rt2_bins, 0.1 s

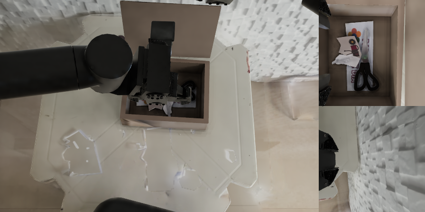R 613 -109 255, 47 -3 -88, -7 -100 0, 0. L 414 3 97, 12 -1 -99, -6 -100 0, 74. Camera 153 -4 843, 31 1 -95, 0 -100 -1

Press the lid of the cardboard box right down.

0 127 128 128 128 128 128 255 127 129 129 128 127 128 23
